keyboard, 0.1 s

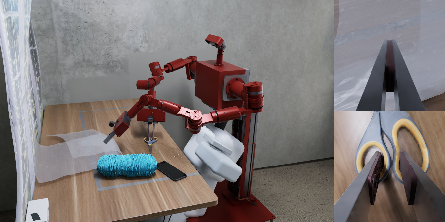R -91 776 1681, -2 95 -30, -100 0 9, 20. L -315 720 1518, -67 74 -2, -3 0 100, 0. Camera 793, 0 34 94, 100 0 0

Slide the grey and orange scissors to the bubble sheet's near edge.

R> z11 L> f5
